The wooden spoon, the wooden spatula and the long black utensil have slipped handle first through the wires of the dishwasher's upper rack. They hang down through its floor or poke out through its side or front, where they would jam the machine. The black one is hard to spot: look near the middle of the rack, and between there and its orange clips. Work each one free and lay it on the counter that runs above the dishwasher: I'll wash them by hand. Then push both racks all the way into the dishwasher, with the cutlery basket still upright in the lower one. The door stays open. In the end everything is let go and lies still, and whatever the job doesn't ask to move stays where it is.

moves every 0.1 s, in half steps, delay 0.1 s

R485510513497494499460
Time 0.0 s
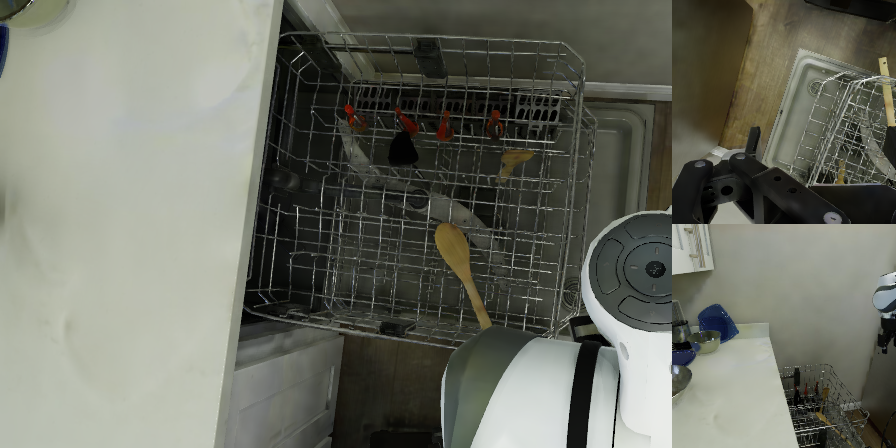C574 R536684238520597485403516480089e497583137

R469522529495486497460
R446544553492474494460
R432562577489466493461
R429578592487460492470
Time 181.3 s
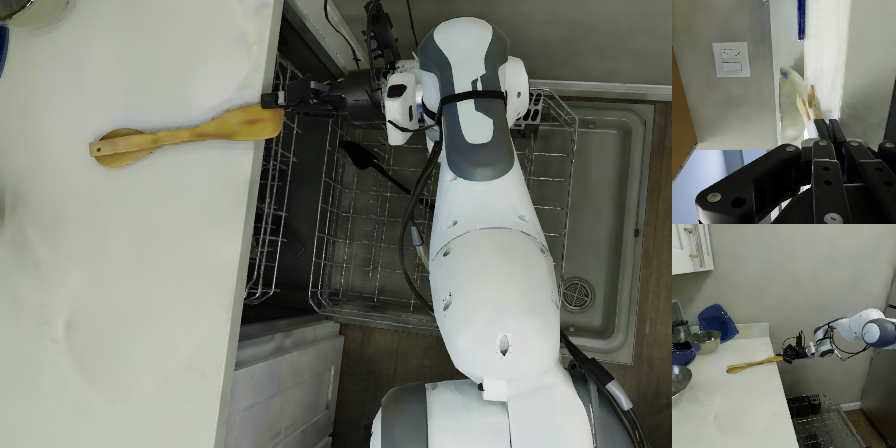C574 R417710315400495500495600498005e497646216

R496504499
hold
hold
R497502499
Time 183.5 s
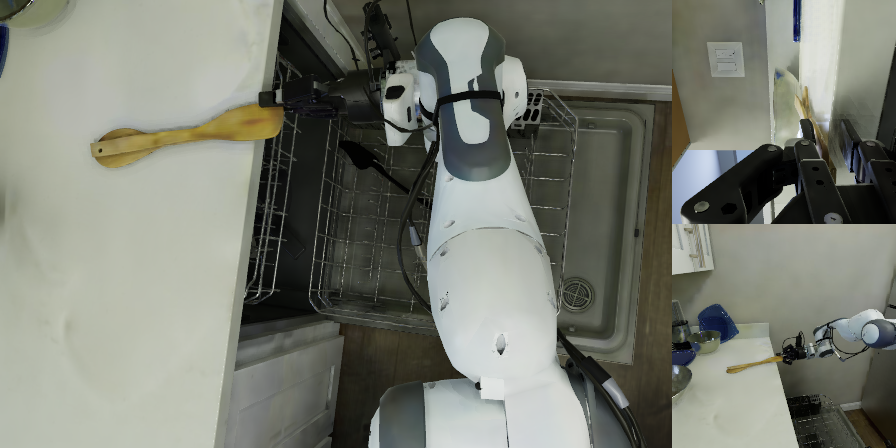C574 R417712315400496501496600500028e497646216

hold
hold
hold
hold
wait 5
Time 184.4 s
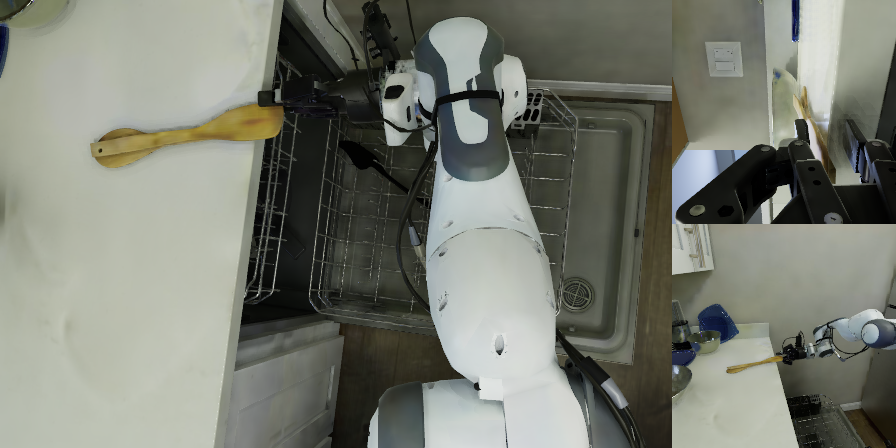C574 R417712315400497501497600500031e497646216

hold
hold
hold
hold
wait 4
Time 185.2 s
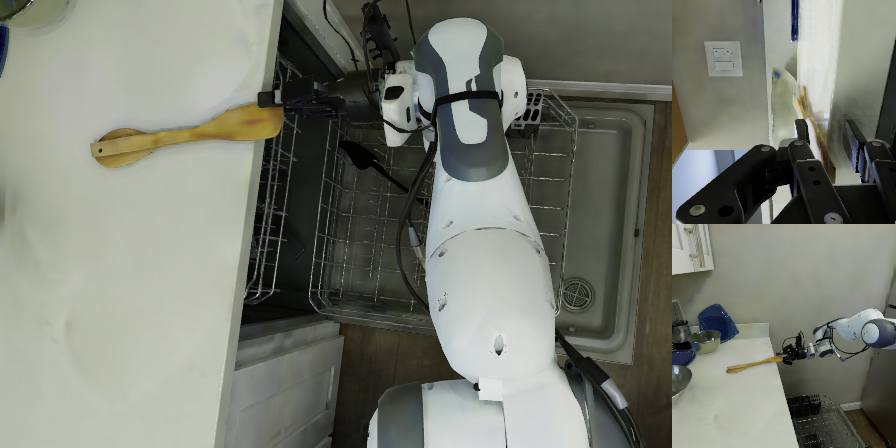C574 R417712315400497500497600500031e497646216

hold
hold
hold
R517500501501500502513
R532500502501500502513
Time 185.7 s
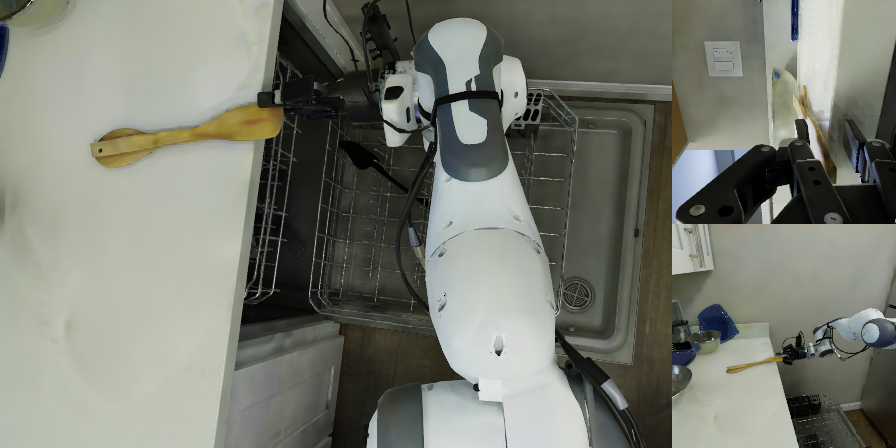C574 R417712315400497501497600500032e497646216

R545500502505500503511
R552496498511500503500
R546494492527500504500
R537494486543500503500
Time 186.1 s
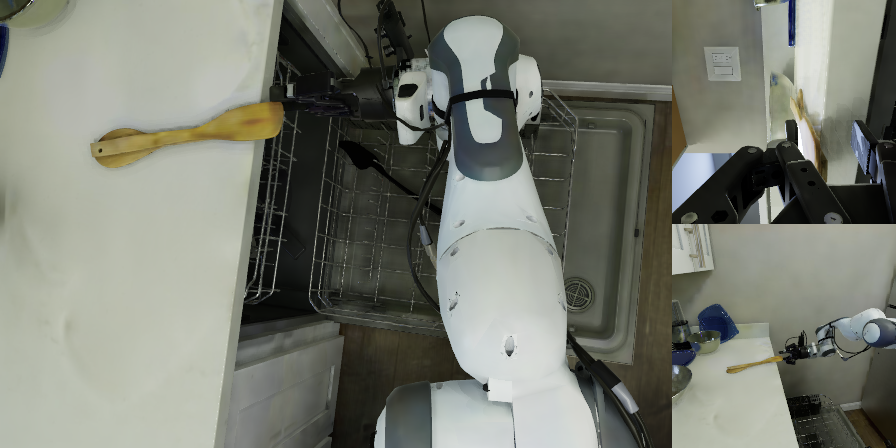C574 R422712317400498503498600501044e499645216

R529496480553502502500
R524494477558502502500
R520494479559502502500
R519492479561502501500
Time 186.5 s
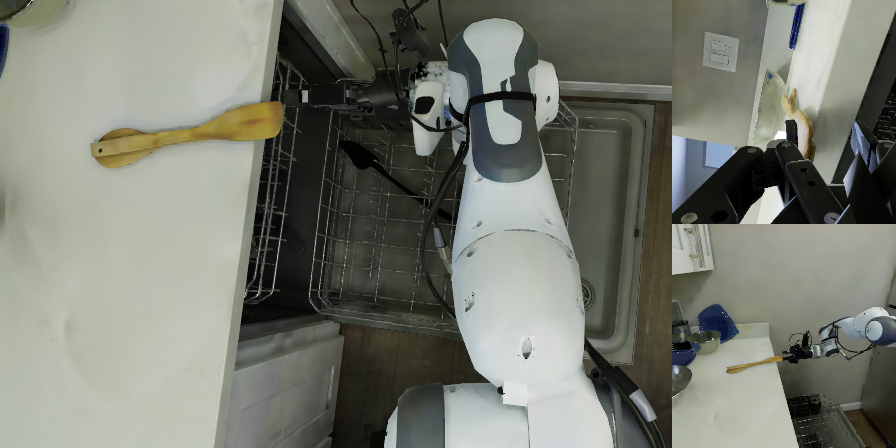C574 R427713316400498504500597524044e501644216

R513490481561502501500
R507490483561502501500
R503490484561502501500
R500492487561502499500
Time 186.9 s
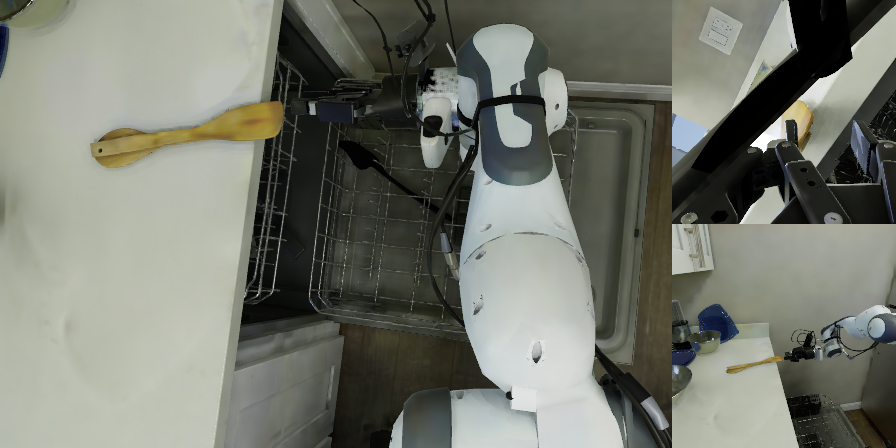C574 R429713314400499505501586550044e502641215

R501494489561504499500
R499494492561504499500
R499494492561504499500
R499494492561506499500
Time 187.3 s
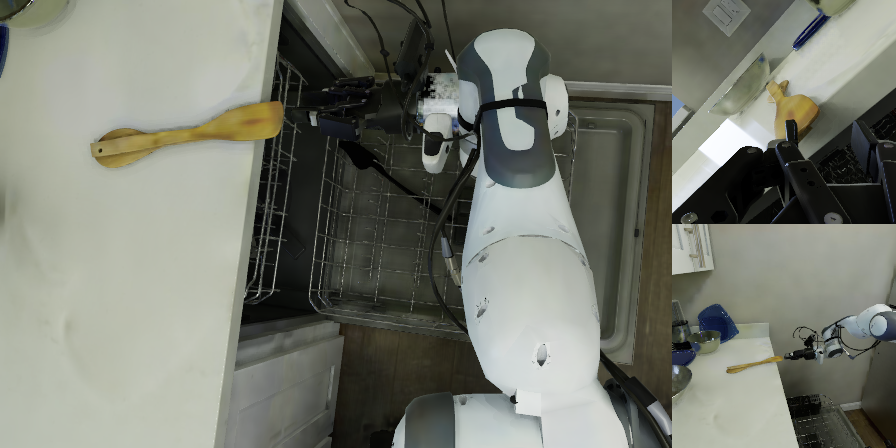C574 R429713313400499506503571570044e503640214

R501494491561506499500
R502492493561506499500
R502492493561506501500
R501490496561506501500
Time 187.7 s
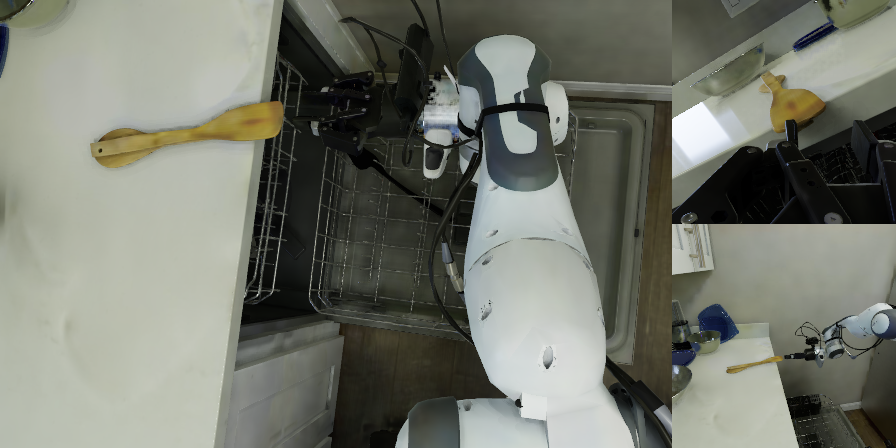C574 R429713311400499507506545589044e504638214

R501492496559506502500
R499492498559506502500
R499490498559508502500
R500490500561508501500
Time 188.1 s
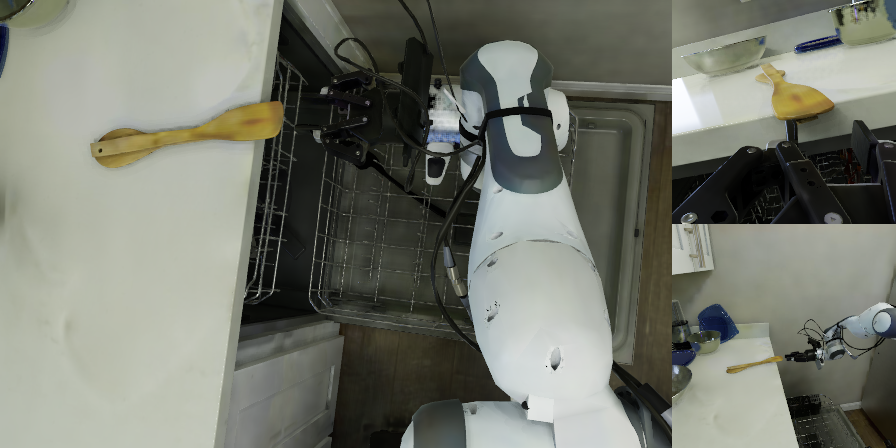C574 R429714310400498508508519598044e505637213

R500488500561508501500
R501488502559508502500
R501486502543508503500
R499486504527506504500
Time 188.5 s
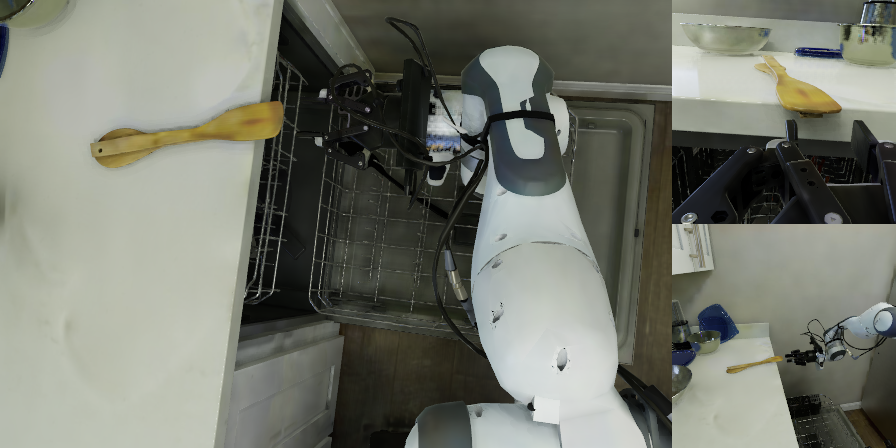C574 R429714309400498509509491599044e506636213

R500486506516506505500
R499486509510504505500
R499488509508504506500
R499488509506504504500
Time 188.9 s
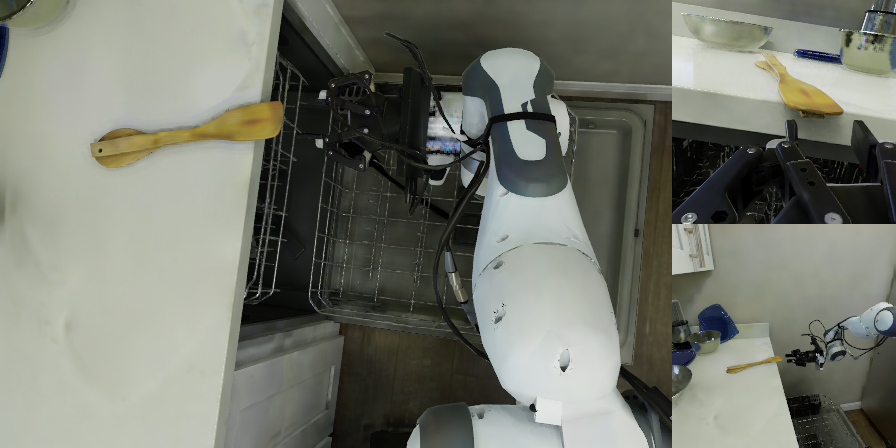C574 R429714309400498509510484598044e506636213

R500490506506504504500
R501496504
hold
hold
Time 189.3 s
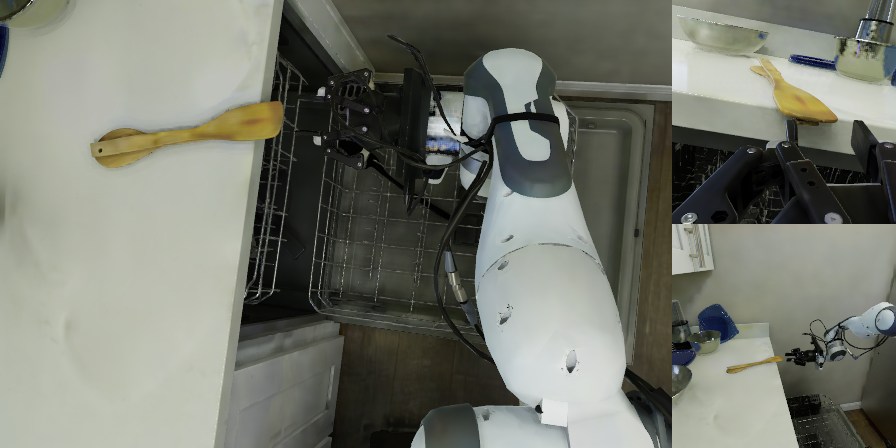C574 R429712310401496511512482598044e507636213

R498502501516502499500
R496502499532504496500
R496502499542504495500
R497502497548504493500
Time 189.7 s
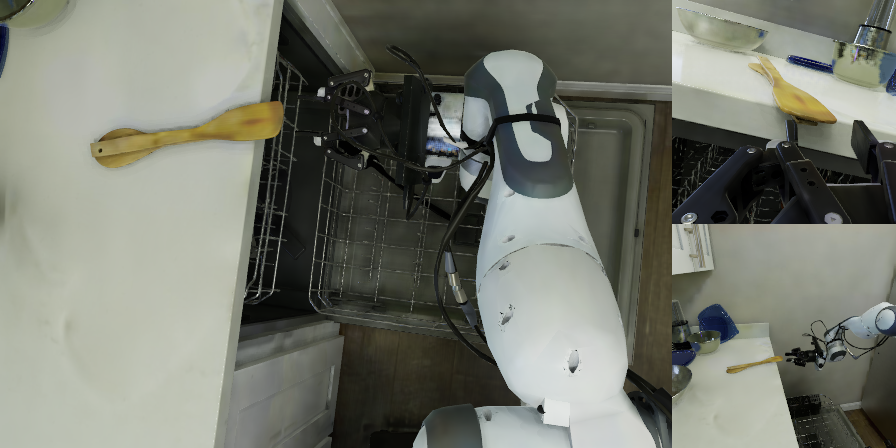C574 R429713310401495512513472595044e507636212

R499500496551504494500
R498498494553506493500
R498498494554506493500
R498498494554506493500
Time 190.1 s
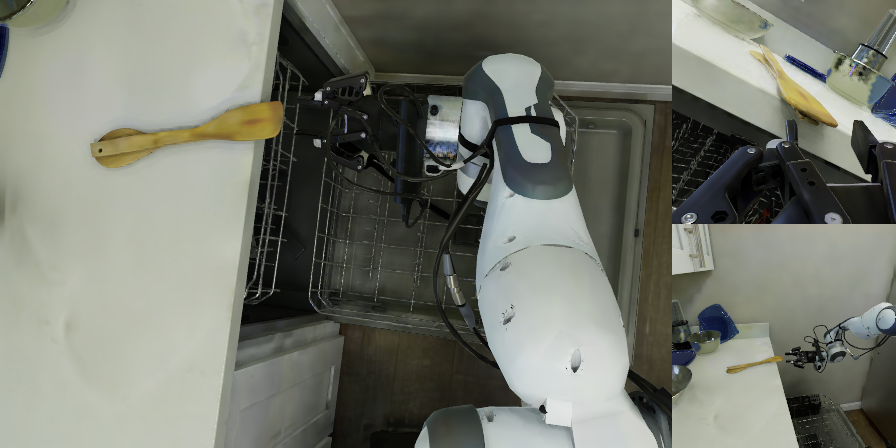C574 R429713309401495513514448584044e507636212

R498498494554506491500
R498496494554506491500
R498496494554504491500
R498494492554504491500
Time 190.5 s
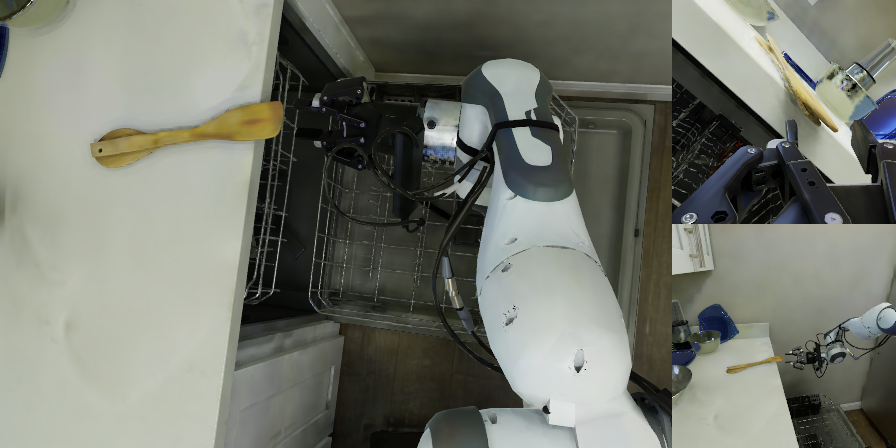C574 R428714309401494515514426566044e508636212

R498496494554504491500
R498496494554506491500
R498496494554506493500
R498496494554506493500
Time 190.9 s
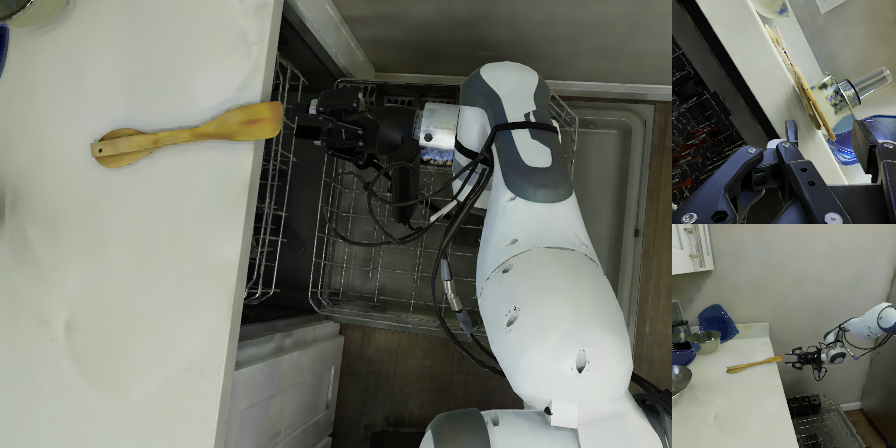C574 R427714308401494516512410542044e508635212

R491496497554506491500
R485496499554506491500
R473496500549504490500
R465496501546502492500
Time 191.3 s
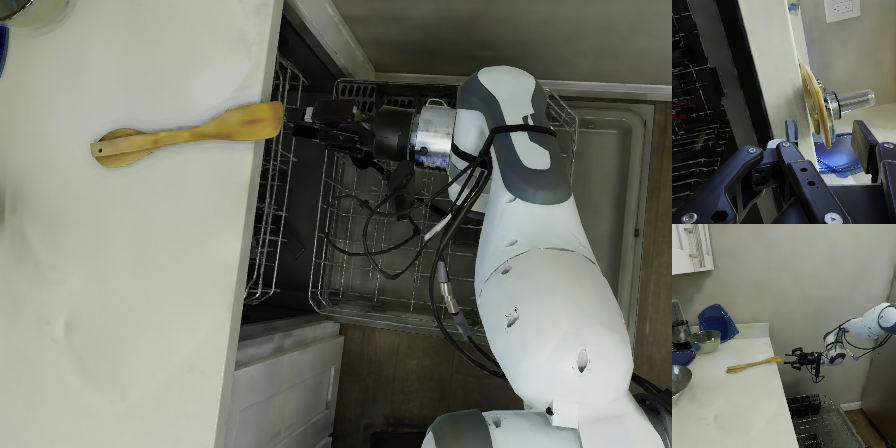C574 R426713308402493517510402516044e508635212

R463498503532502494500
R464500505518500496500
R475502506510500497500
R479504507
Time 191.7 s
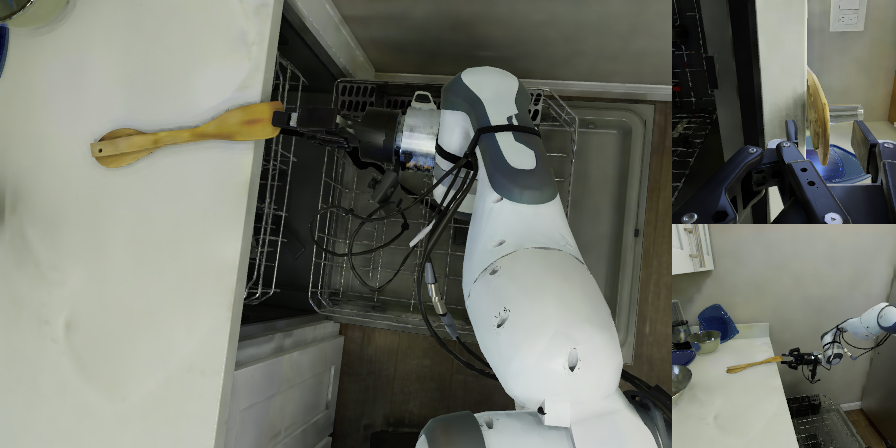C574 R421713308402493517507400501044e507635212

R482504508
R482504510
R478504509
R476504510
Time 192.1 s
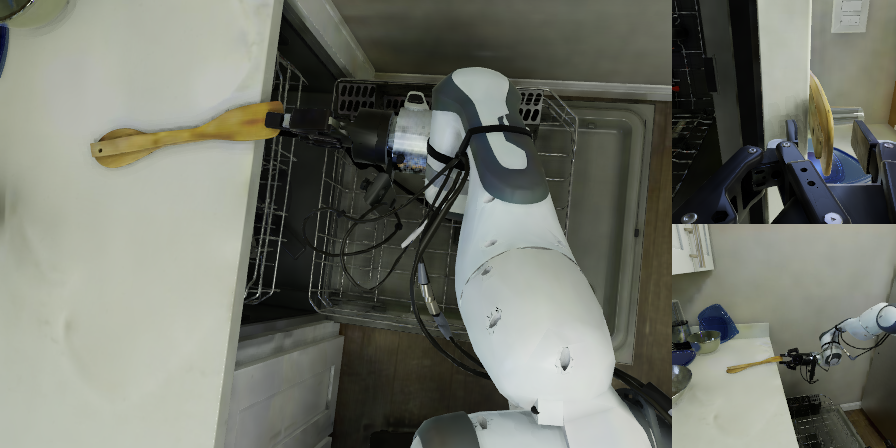C574 R419713308402493517507400500044e506635212

R476504512
R481504512
R487504513
R494504513
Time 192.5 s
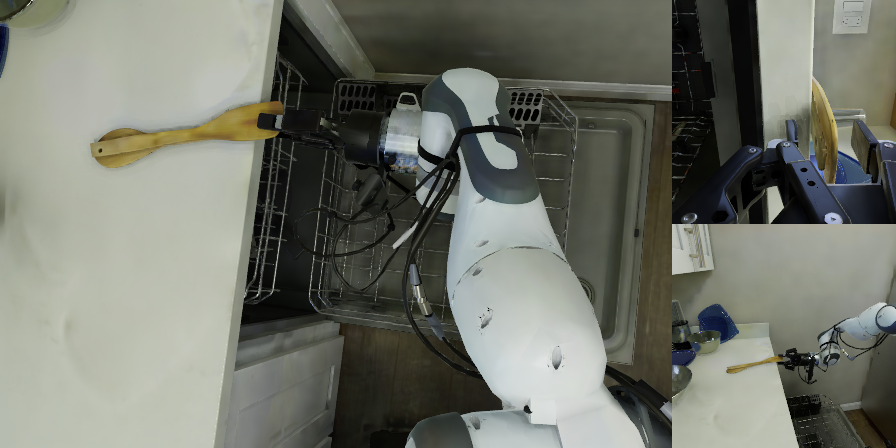C574 R416712308402493517507400500044e505635212

R496504514
R496504514
R496504514
R495504512
R495506510
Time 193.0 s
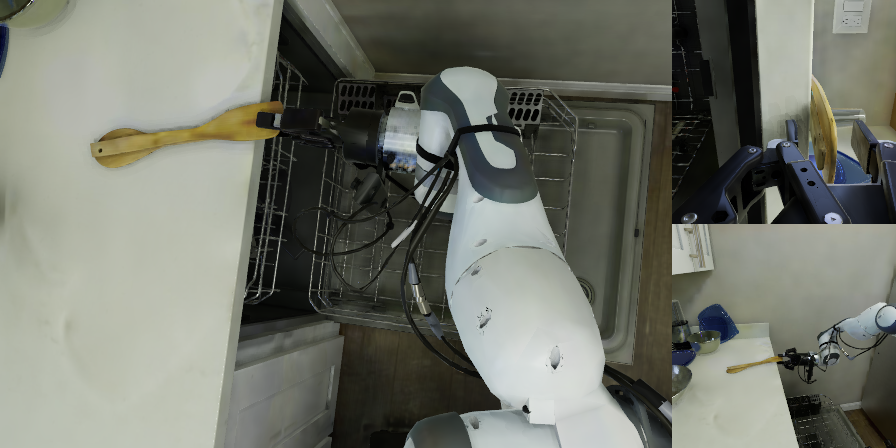C574 R416712308402493517507400499044e505635212

R497508505
R499506504
R503504501
hold
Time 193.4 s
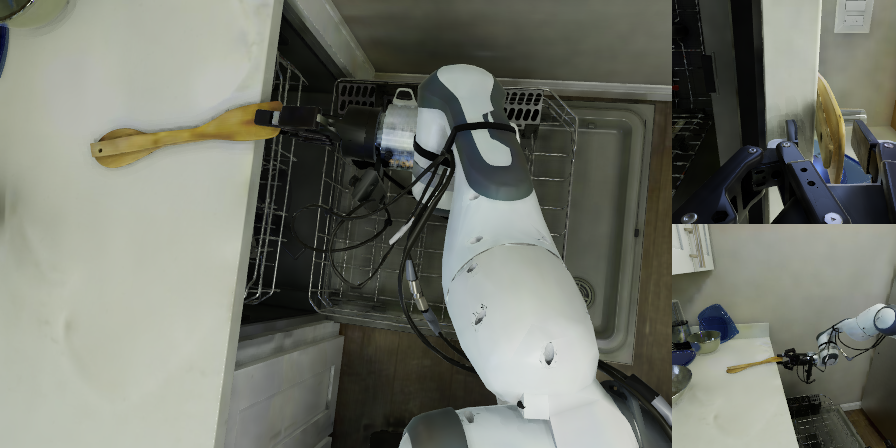C574 R415713309402493517506400499044e504636213

R501498497
R501496497
R501496496
R501496496
R501496496
R501496496
R501496496
R501496496
R501496496
R501496497
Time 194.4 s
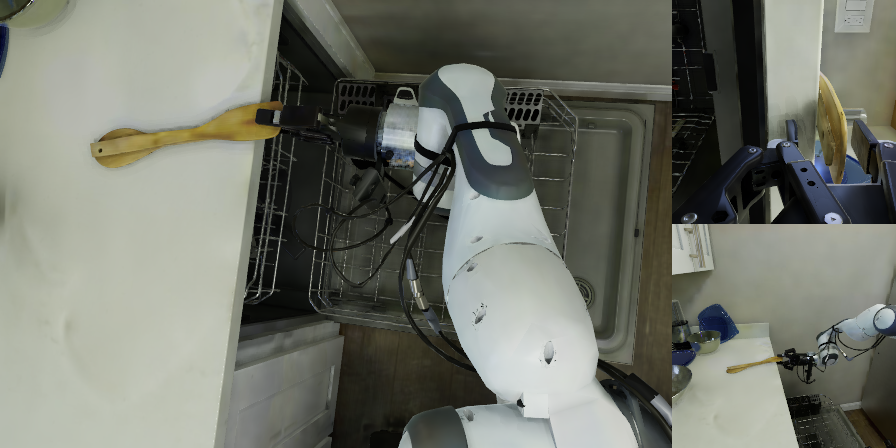C574 R415713310402493517506400498044e504637213

R501496497498500501460
R501496497498500501460
R501496497498500501460
R501498497497500499468
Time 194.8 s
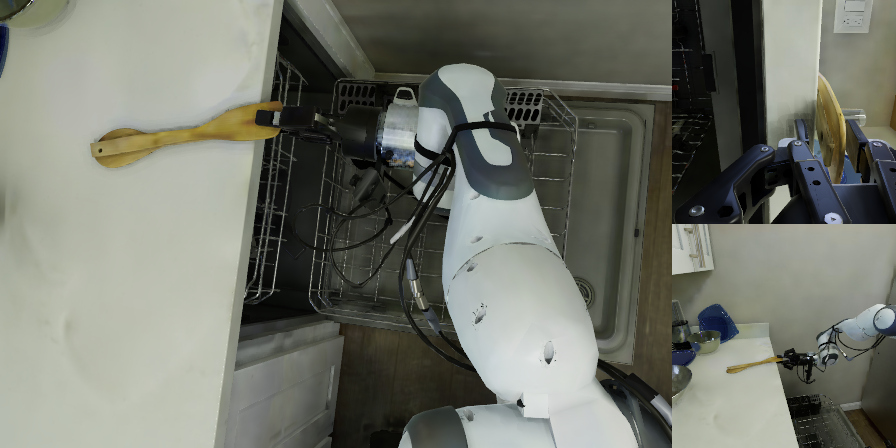C574 R415713310402493517507400498028e504637213

R501498497497500499477
R501498497497500499486
R501498497499500498488
R501498497499500498488
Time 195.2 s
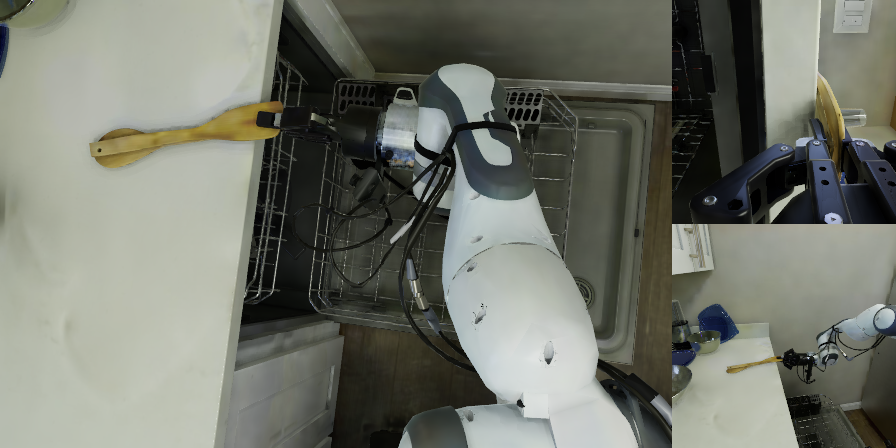C574 R415713309402493517507400499012e504637213

R502498499500500500488
hold
hold
hold
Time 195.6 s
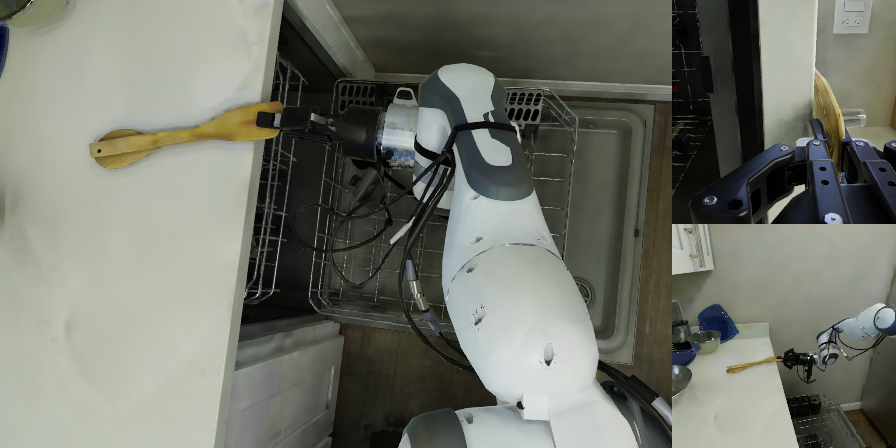C574 R416713309402493517507400499012e504636213

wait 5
R502484499
R504470499
R505452496
R506440494498500501490
R510434491484502501490
R513432487470504504490
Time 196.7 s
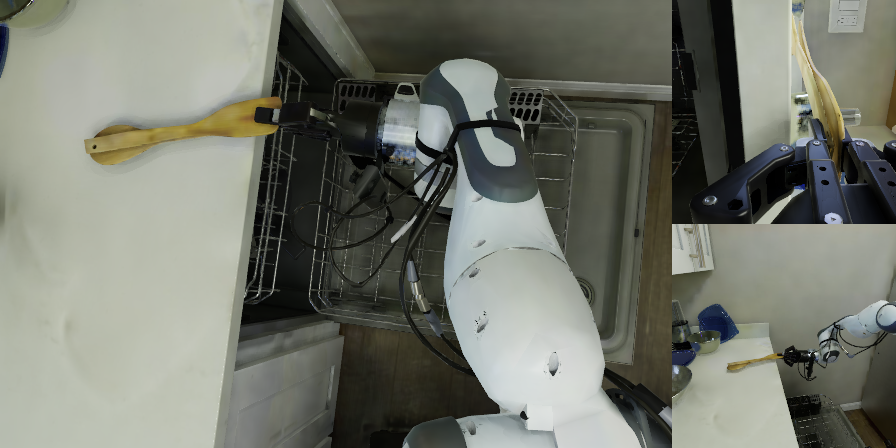C574 R417707310402493517507400500012e504632211

R515436487458506505490
R517442486449506506490
R517450486445508505490
R517454486443508506490
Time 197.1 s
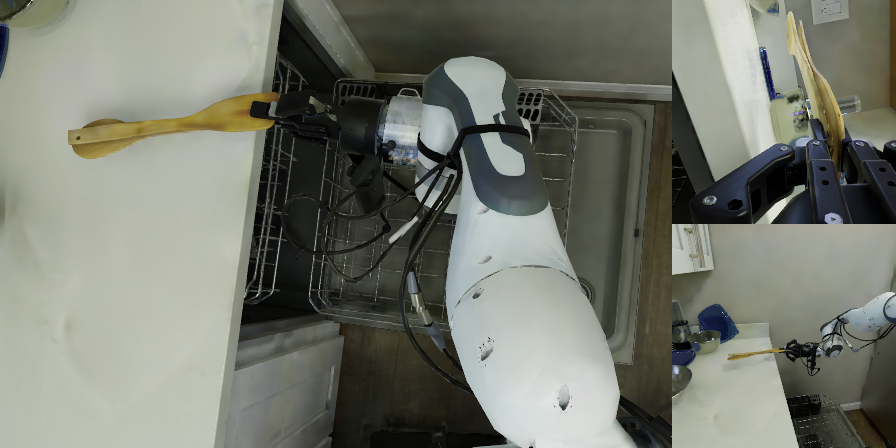C574 R419698308402494519510402520012e506624207

R515462489443508506490
R513468489444508508490
R512476492444508508490
R510482492444508510490
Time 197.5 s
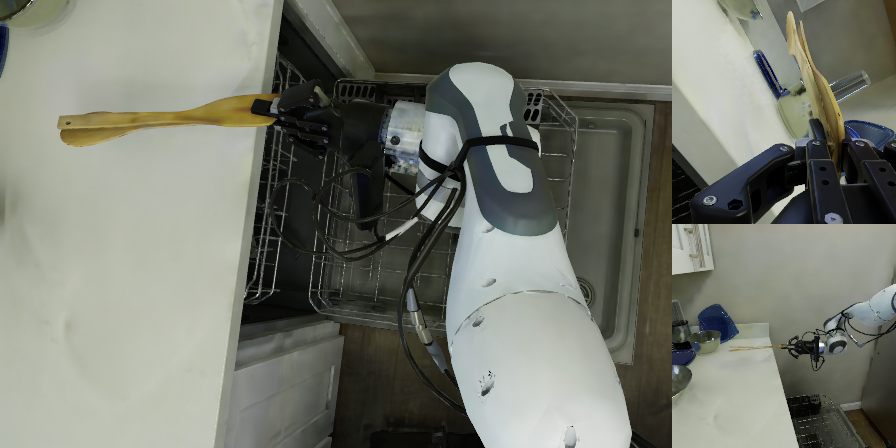C574 R422693307403497523514412546012e506617203

R508484493444508510490
R509486495443510512490
R510484497443510512490
R510484497443508512490
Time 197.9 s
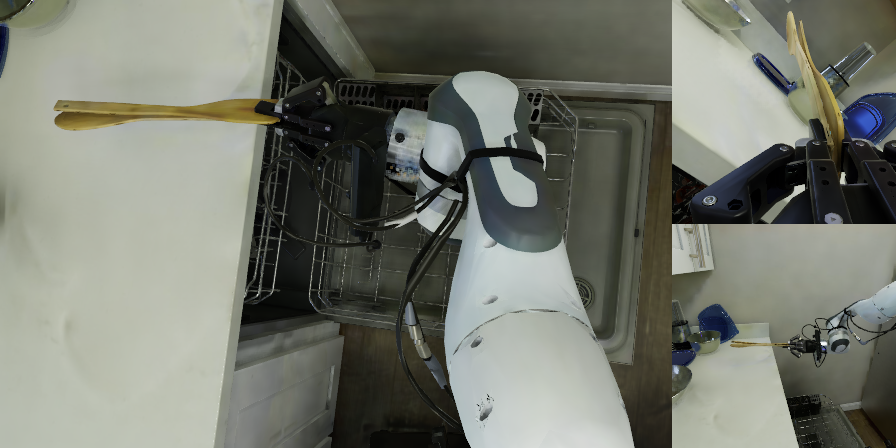C574 R423691306404498526519427566012e506614200

R510484497445508512490
R508482498445508512490
R508482498445508512490
R508482498443508512490
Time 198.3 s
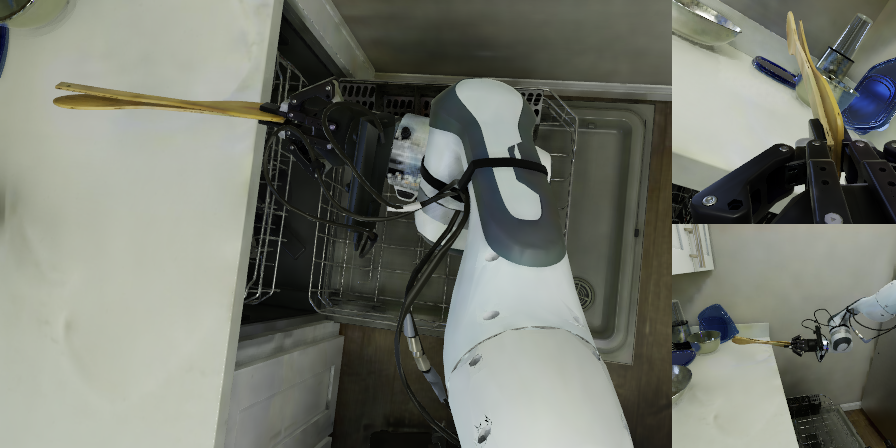C574 R425690305405501530526453584012e506610197

R508482498443508512490
R508482498443510512490
R504484501461508509490
R502488499476506504490
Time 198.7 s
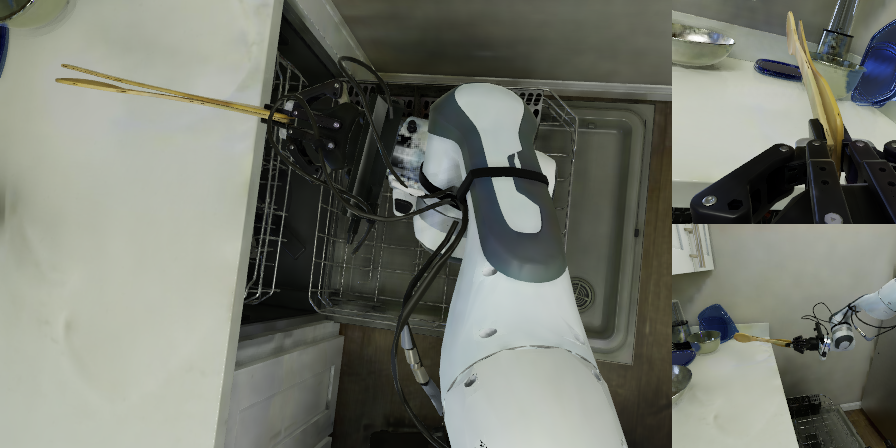C574 R427688304405504532530479593012e506607194

R499490503488504502490
R497492503494502502490
R497492505
R496492506
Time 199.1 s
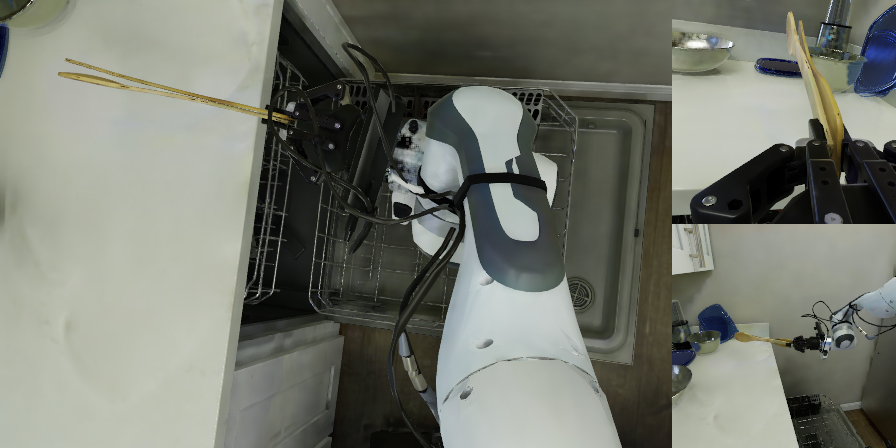C574 R427688303406506532531486594012e505606193

R497492505
R497494505
R499496504
R499498504
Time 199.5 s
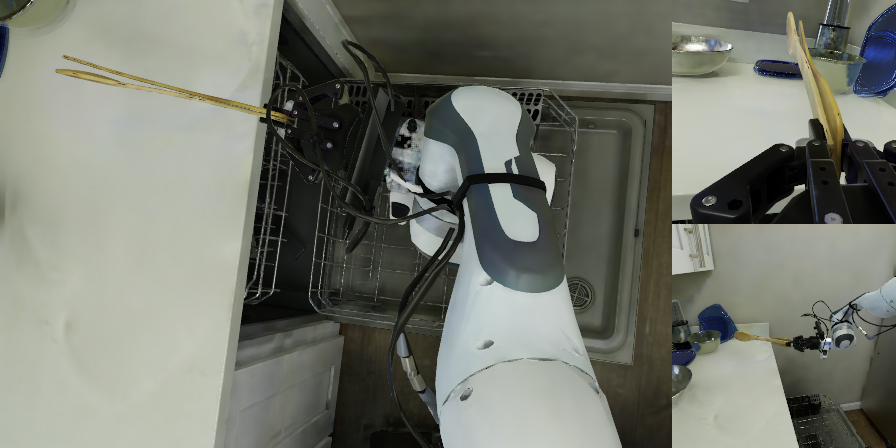C574 R427687304406506533532487594012e505605192

R499498504
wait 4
R509490503504496494490
R520480502509492489490
R537464498518484477490
R555454495523478467490
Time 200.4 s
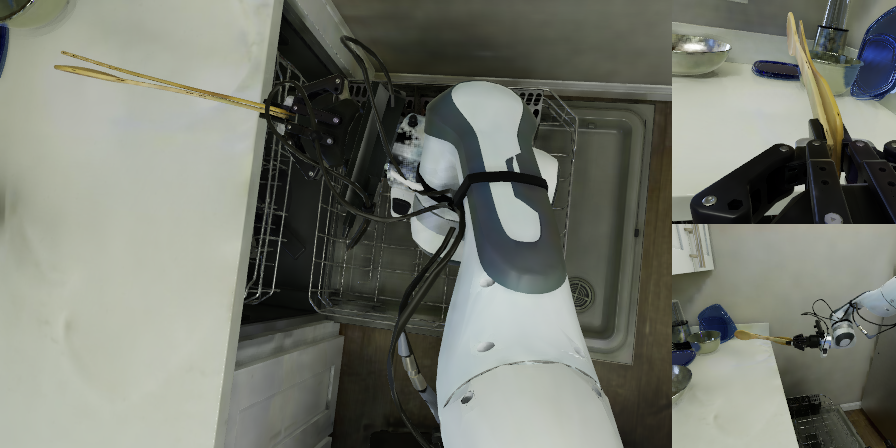C574 R428685305406507532531483594012e505605191

R569446492525476460490
R576442488526474458490
R580444482524474457490
R584448479523474455490
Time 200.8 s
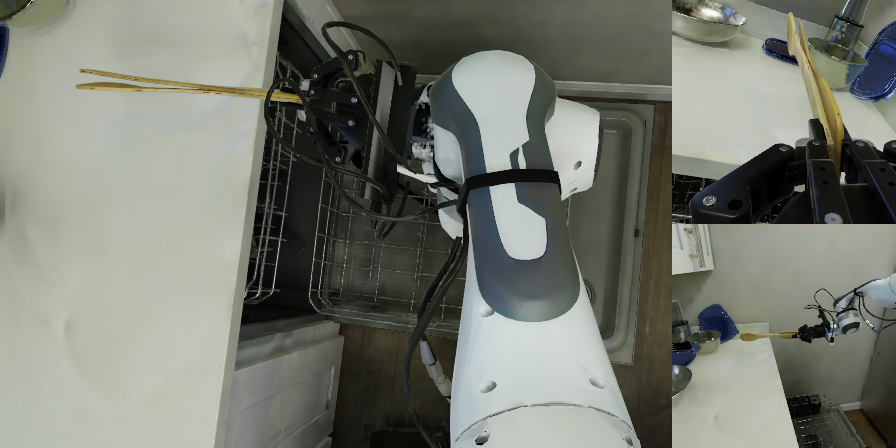C574 R438677306406521525517466593012e505601187

R586454479519476456490
R587460478517478457490
R569472480512482467490
R571476479510484467490
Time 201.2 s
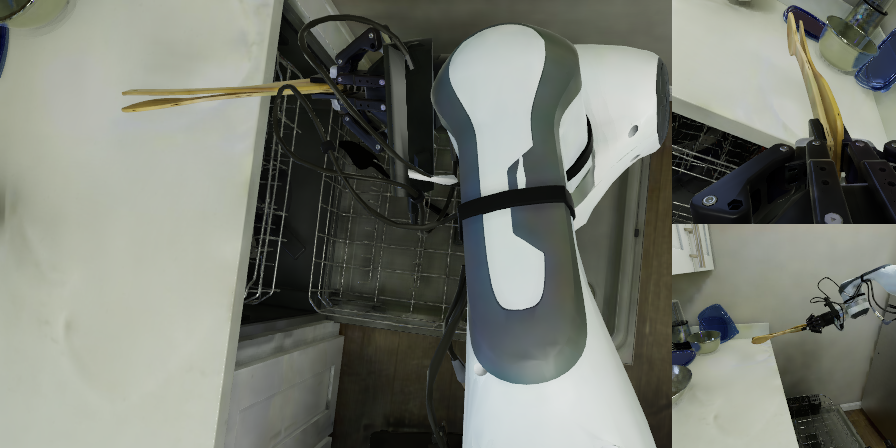C574 R451668305411540521500454589012e504596180

R575478478508484466490
R570480477506484467490
R577474477506486467490
R581472478505486465490
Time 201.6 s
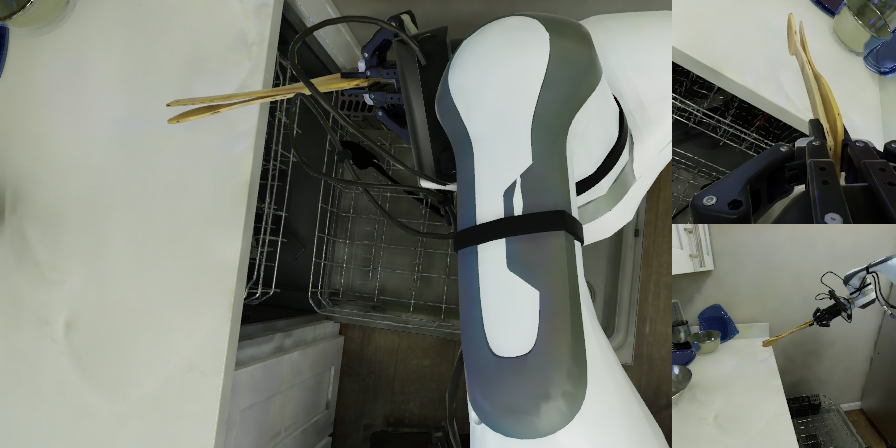C574 R461664304417553520488449585012e504593176

R581472476505488465490
R589476475505488463490
R593480474502490460490
R580490474499490465490
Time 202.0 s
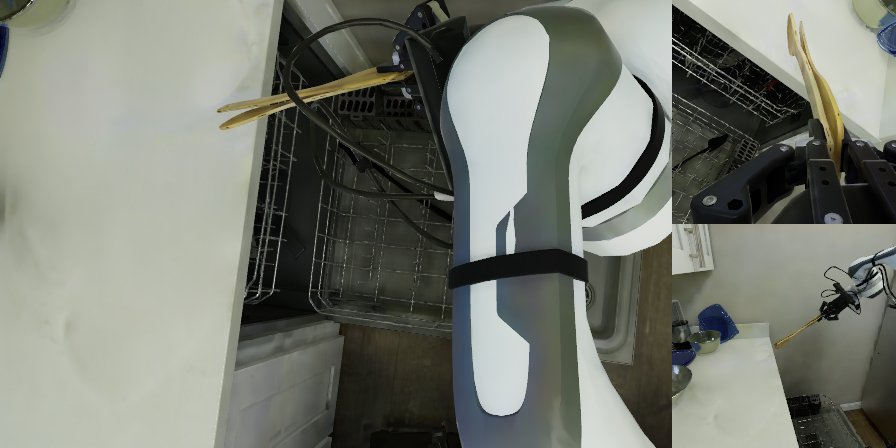C574 R473658303428566521476448582012e503591172

R560528476493490465490
R544568480486488464490
R530586484483488466490
R529600491484488463490
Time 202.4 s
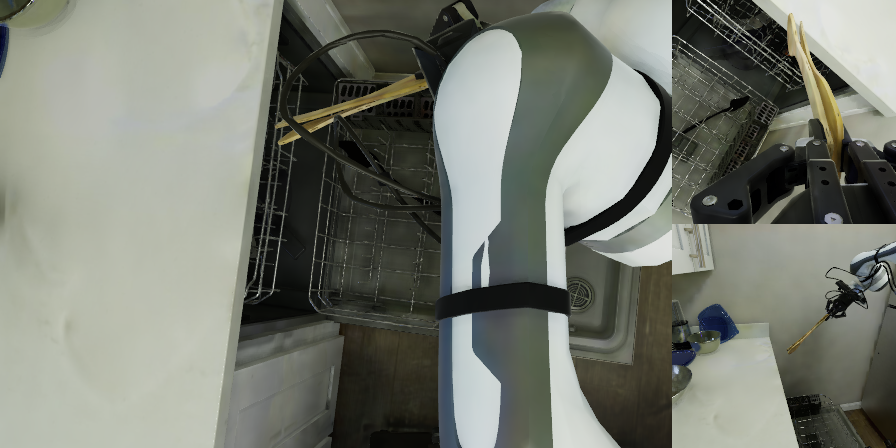C574 R482659300440578518465454582012e502590170

R531608498485488459490
R528596503486488464490
R532598507488488462490
R539600509488486458490
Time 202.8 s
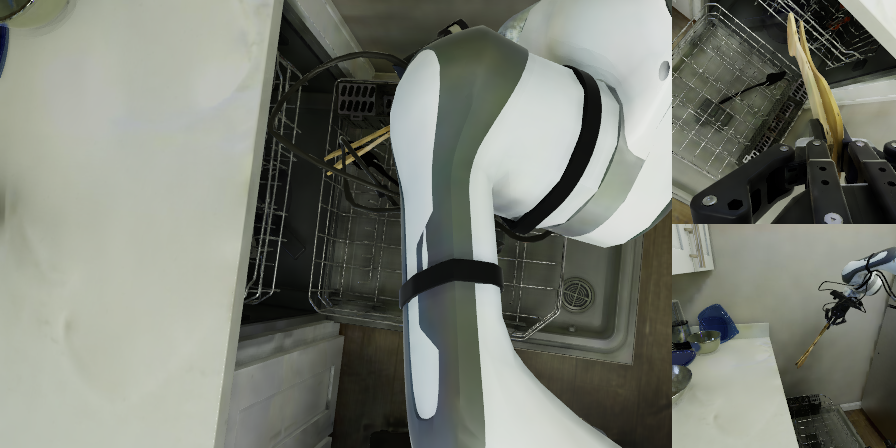C574 R485672298454588510455467583012e502592174

R535580510491488465490
R534582514491486461490
R540586519494484456490
R542592524496480449490
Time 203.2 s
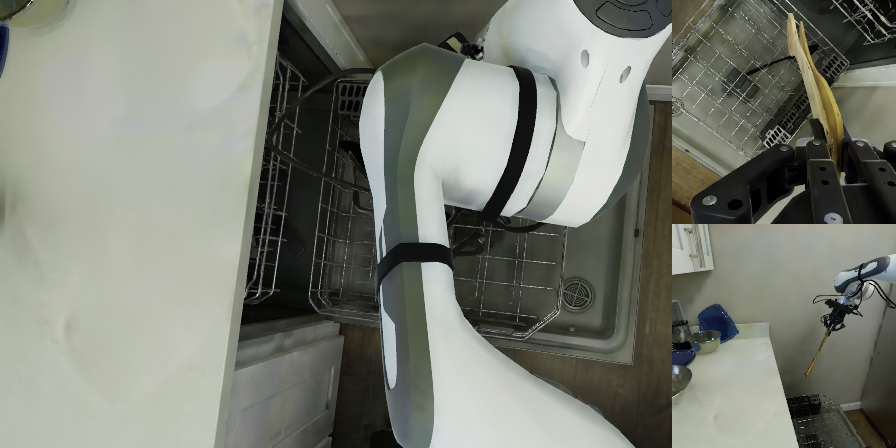C574 R489682299471595505446479581012e501594178

R539594529495478447490
R534592535497476446490
R534586540500474448490
R543590530500476449490
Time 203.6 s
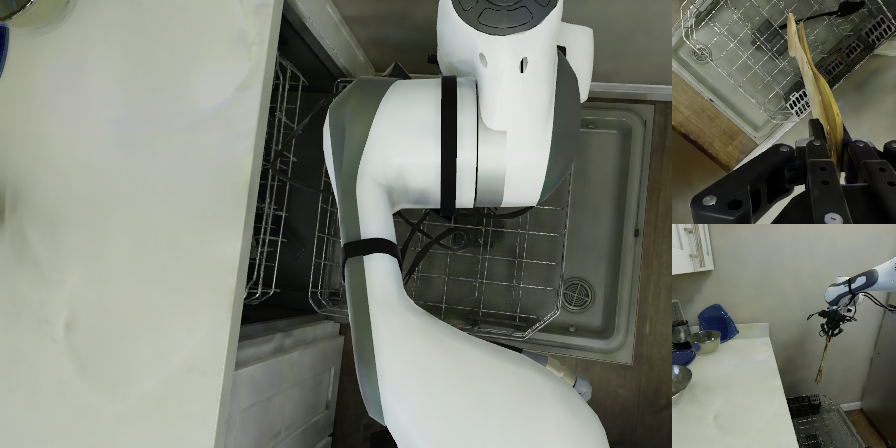C574 R493692301492600503437492577012e499597182

R552596519497478451490
R553586508495484458490
R556590497495482458490
R556592490497480457490
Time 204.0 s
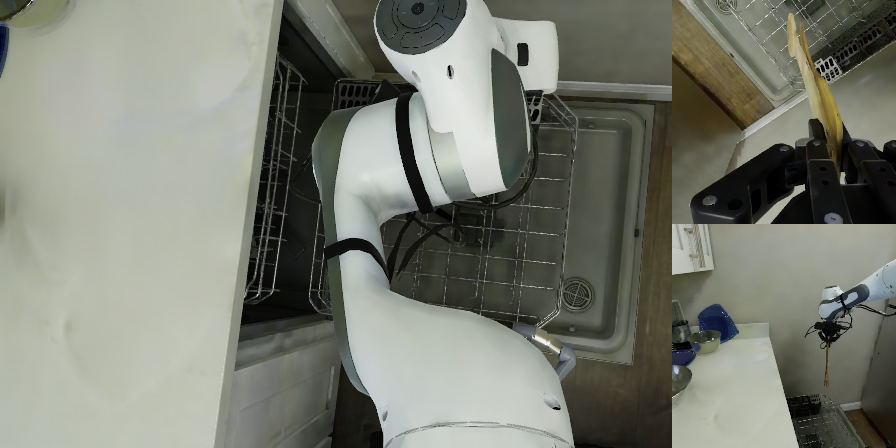C574 R498704305516599505430508571012e495601188

R549582488496480461490
R543588484498476461490
R543592484497472459490
R535576484497476465490
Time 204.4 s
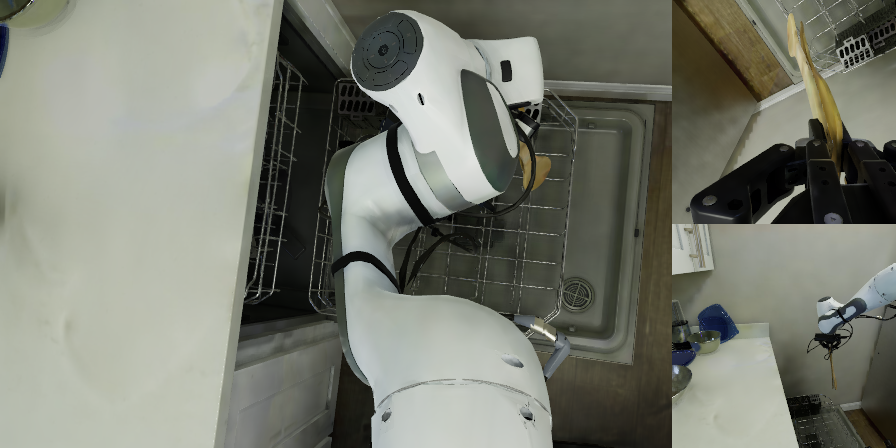C574 R504715305533594507427521565012e493604191

R530582482497472463490
R528588483498466461490
R522568484496472470490
R515574481497470472490
